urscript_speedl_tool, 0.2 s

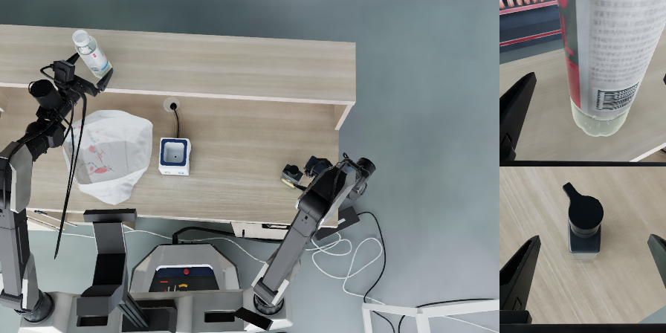R 167 1341 353, -63 65 42, 54 -2 84, 90. L -448 1157 625, 46 14 88, 89 0 -46, 105. Camera 1489, 0 96 27, 100 0 0

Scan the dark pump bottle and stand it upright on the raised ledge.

speedl(in_tool([-0.075, -0.006, 0.142, 0.04, 0.30, -0.09]), a=5) # right
rq_move(38) # right
speedl(in_tool([0.000, -0.004, -0.152, 0.00, 0.00, 0.00]), a=5) # left
rq_move(0) # left
